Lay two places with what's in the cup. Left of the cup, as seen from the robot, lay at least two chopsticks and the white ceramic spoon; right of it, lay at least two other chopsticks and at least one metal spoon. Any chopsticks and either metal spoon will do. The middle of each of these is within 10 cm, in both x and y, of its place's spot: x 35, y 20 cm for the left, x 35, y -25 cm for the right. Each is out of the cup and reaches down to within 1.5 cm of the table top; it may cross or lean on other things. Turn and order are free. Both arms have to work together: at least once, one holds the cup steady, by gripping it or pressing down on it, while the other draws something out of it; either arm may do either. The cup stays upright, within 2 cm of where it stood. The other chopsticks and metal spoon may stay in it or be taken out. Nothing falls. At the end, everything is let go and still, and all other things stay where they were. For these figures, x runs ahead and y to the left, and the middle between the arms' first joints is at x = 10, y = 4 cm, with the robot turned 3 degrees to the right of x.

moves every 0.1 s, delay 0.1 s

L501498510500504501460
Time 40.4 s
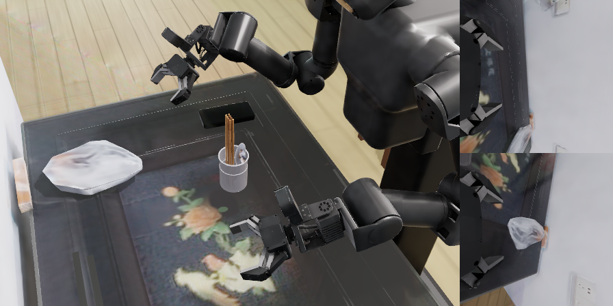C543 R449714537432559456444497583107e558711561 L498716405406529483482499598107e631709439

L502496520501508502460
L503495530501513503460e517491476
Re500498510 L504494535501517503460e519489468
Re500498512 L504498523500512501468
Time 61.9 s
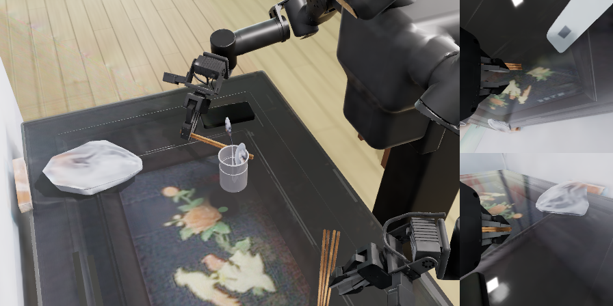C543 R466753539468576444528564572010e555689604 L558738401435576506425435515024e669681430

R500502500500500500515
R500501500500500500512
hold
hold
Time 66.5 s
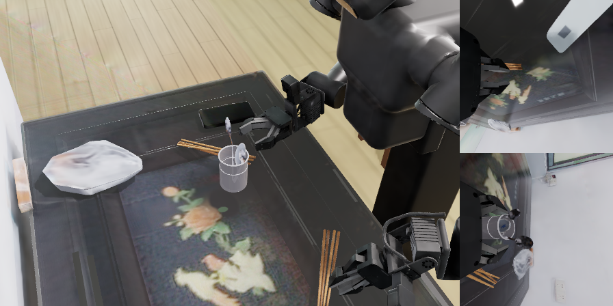C543 R511725506417511446446503584070e610686592 L558738401435576506425435515024e669681430

R501499493500500502500
R501499493500499502500e493504502
R500499496e492503504
R500499498
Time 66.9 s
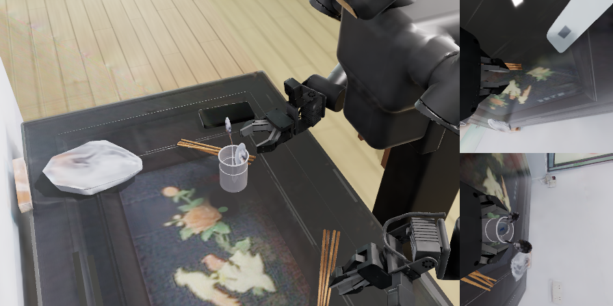C543 R512725503417509446445501584070e609687591 L558738401435576506425435515024e669681430

hold
hold
hold
R492503494500500500479
R483507488500500501479
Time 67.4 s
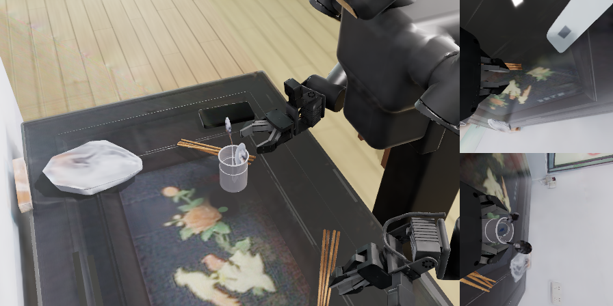C543 R511726503417509445445500584067e608688591 L558738401435576506425435515024e669681430

R483505488500500501485
R488501491
R495500496500500500460
R499500498500500500460e495502503
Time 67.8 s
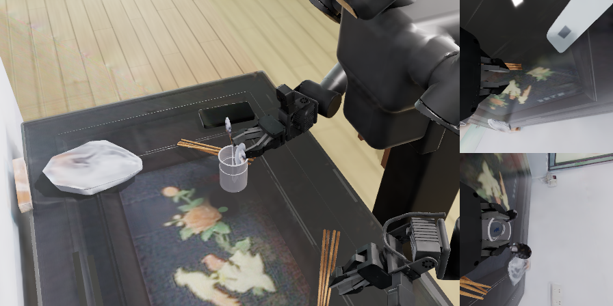C543 R506727499417508445445500584044e605693588 L558738401435576506425435515024e669681430

R500501499500500499463e496500503
R500501499500500499465
R500501500500500500465
R501501500500500500465
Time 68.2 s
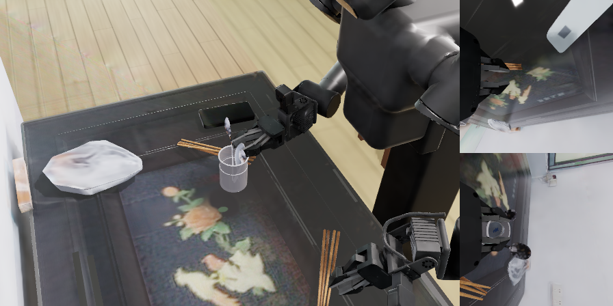C543 R505727499416508446445500584036e604693589 L558738401435576506425435515024e669681430

R500485500
R500468499
R499450500
R499445501
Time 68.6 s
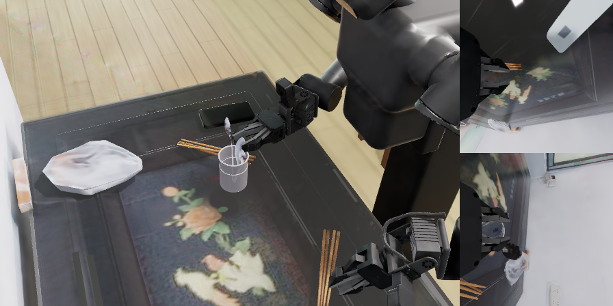C543 R505719498417509446445500584036e605691591 L558738401435576506425435515024e669681430

R498443501
R499443501
R499464501
R500486501
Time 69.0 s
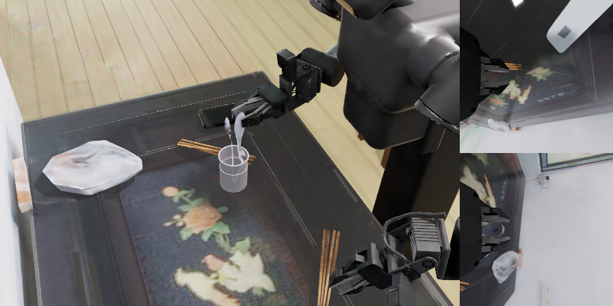C543 R505699498417509446445500584036e607687594 L558738401435576506425435515024e669681430

hold
hold
R499498500
R499498500
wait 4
R509500505502497502490
R518500511505494504490
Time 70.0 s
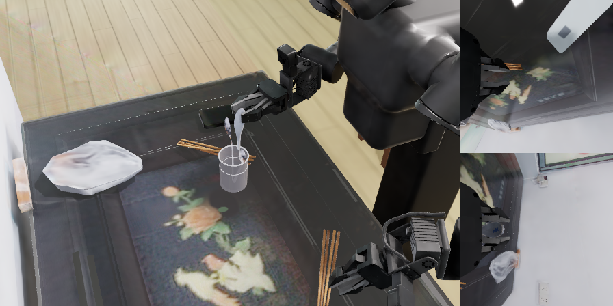C543 R505697498416508446445500584036e607687594 L558738401435576506425435515024e669681430

R527505511510489506490
R533507509512487508490
R533512499513486508490
R531518490513486507490
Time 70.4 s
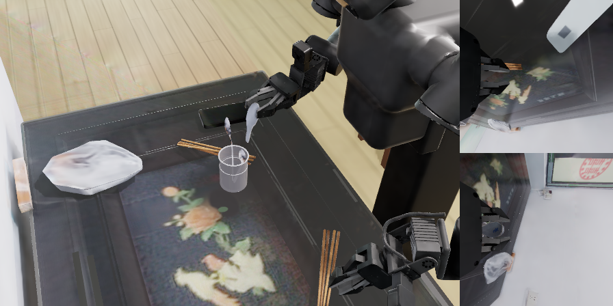C543 R516697502425507434434482573036e605675606 L558738401435576506425435515024e669681430

R524518480513486508490
R519518474512486508490e489513498
R514516471511486508490e488520494
R512516471512487508490
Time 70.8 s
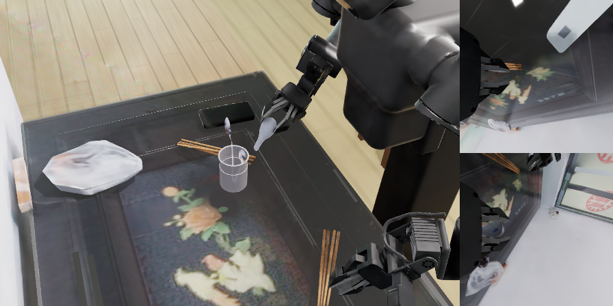C543 R525704493439512422425462553036e600675609 L558738401435576506425435515024e669681430

R511515470512487509490
R511515469511486509490
R511515469511486509490
R511515469511486509490
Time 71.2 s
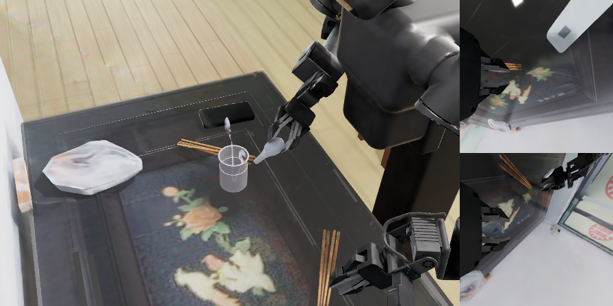C543 R530711481453520414422444530036e593684605 L558738401435576506425435515024e669681430

R511515469511486509490
R510514469511487509490
R510514469511487509490
R510514469511487509490
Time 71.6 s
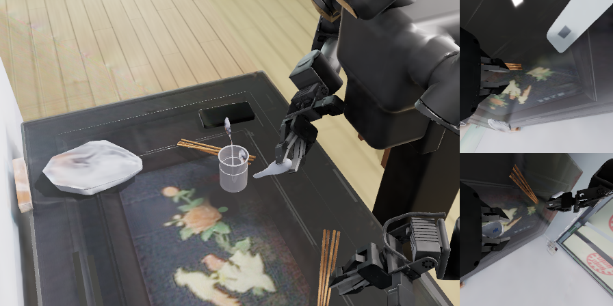C543 R535717469468530410427431503036e585694598 L558738401435576506425435515024e669681430

R510515469511487509490
R510514468511486509490
R510514468511486509490
R510513468511487509490
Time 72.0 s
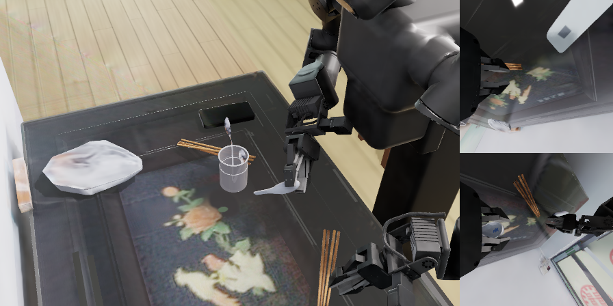C543 R540724457481542412438425477036e577703588 L558738401435576506425435515024e669681430

R511516469511487509490
R510517470511486509490
R508522474512486510490
R507524477511486510490
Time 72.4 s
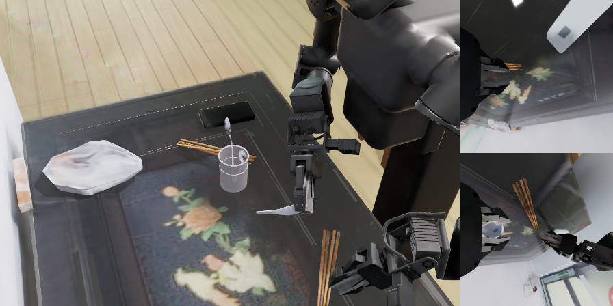C543 R544732446491556417455424453036e568709575 L558738401435576506425435515024e669681430

R506527483511486509490
R502527488512486509490
R500524493510489508490
R499521495507492507490
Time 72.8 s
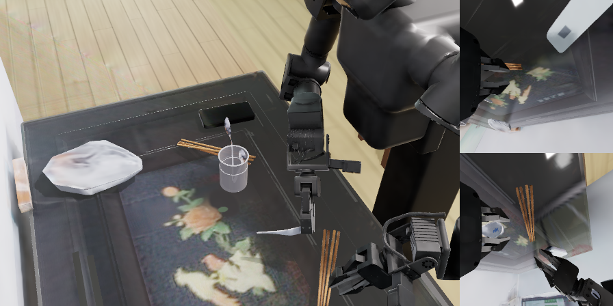C543 R547742440499568426476428435036e559710566 L558738401435576506425435515024e669681430

R501521498504496503490
R500519499
R501515500e494499500
R501512500e493499500
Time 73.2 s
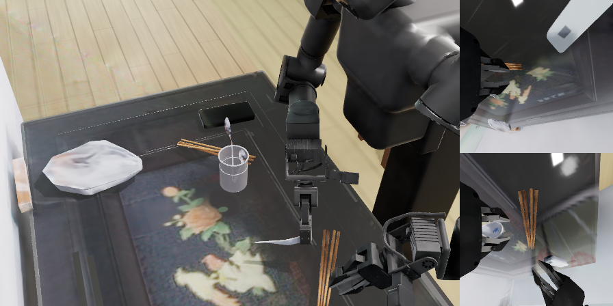C543 R546749439500571429482431430036e556710563 L558738401435576506425435515024e669681430

R500507501501499501514
R500504501501500500514
R500502501501500500512
hold
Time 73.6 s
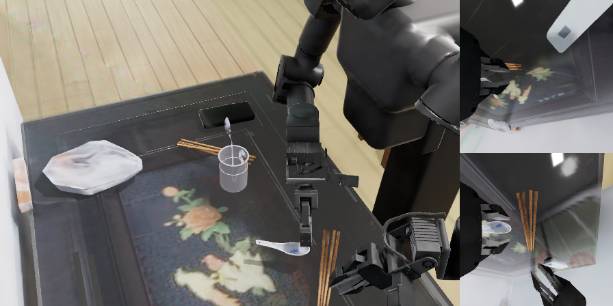C543 R547752439500571430482431430047e554710563 L558738401435576506425435515024e669681430

hold
hold
hold
hold
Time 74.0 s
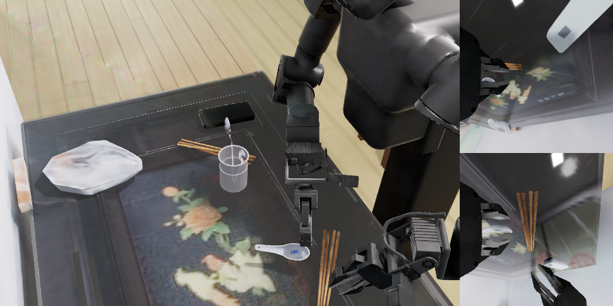C543 R547752439500571430482431430048e554710563 L558738401435576506425435515024e669681430

hold
R500490503
R500481507
R500462508
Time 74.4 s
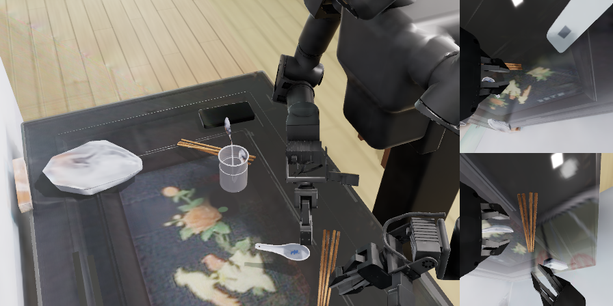C543 R547750440500572431482432429048e554710564 L558738401435576506425435515024e669681430

R500450510
R499465504
R499488501
hold
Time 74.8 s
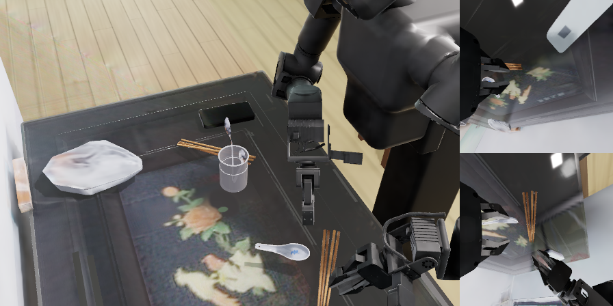C543 R547736443500572430483431429048e553709566 L558738401435576506425435515024e669681430

hold
hold
R497497506496504498522 L497495506497505504540
R494496512493507495522 L493490511495510507540
R492496520491510493514 L490486518493513509540
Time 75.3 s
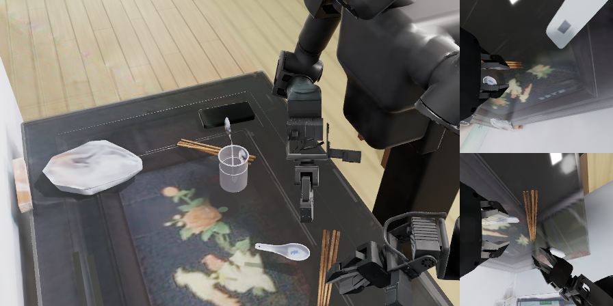C543 R546735444499570428480430432055e554709567 L557737402434575507427434518035e669681430

R489495523489513492500 L488484523491514510540
R490495526489514491500 L486486528492514510540
R490495526489513490500 L485489529492514510528
R490495526489513491500 L484493530492515510513
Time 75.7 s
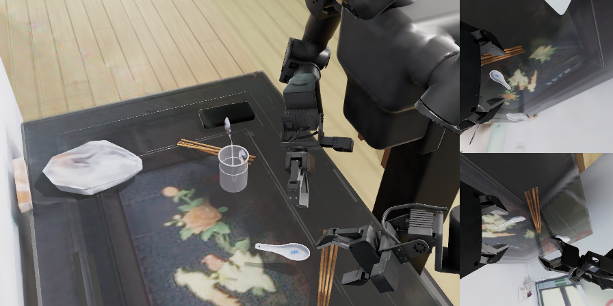C543 R541732453492556418459423451070e562705582 L551731412425565513445428542099e669681431

R488495527489514491500 L483496531492515511500
R490495526489513491500 L483499531492515511500
R489496526489513491500 L483501531493514511500e494506496
R489495526489514491500 L483503531493515510500
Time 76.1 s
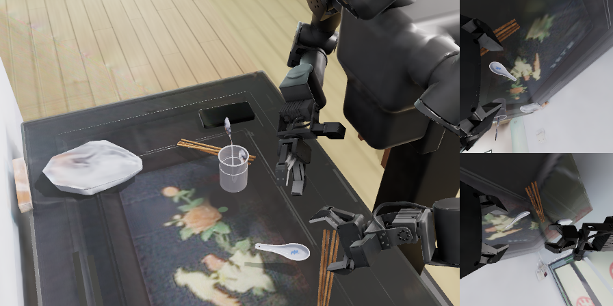C543 R536729463482543411442423475070e569699594 L545730424419555522468428562107e667684431

R489495526489514491500 L484505532492515510500
R490495526488513491500 L483505531492515511500
R490495526489513492500 L484505532493515510500
R489496526489513492500 L483505531492515510500
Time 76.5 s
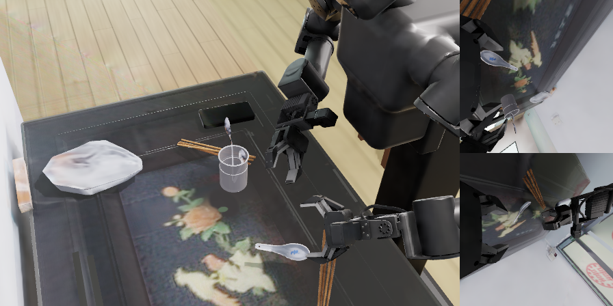C543 R530726473468529410430429502070e575692602 L538733436418546534493434575107e664687428

R490495526488513491500 L483505531492515511500
R489496527489513491500 L484506531492515511500
R489496526490513491500 L484506531492515510500
R489496526489513491500 L483505531492515510500
